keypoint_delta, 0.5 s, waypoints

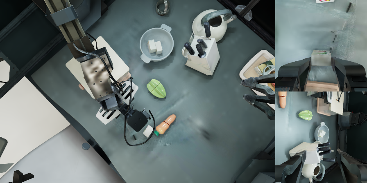R 254 450 60, -64 64 41, -46 -76 47, 55. L -56 684 38, 13 98 -12, -66 0 -75, 36. Camera 713, 0 99 13, 100 0 0

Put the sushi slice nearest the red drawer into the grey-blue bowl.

R496507498503506488497502495 L504478505523500527475499473
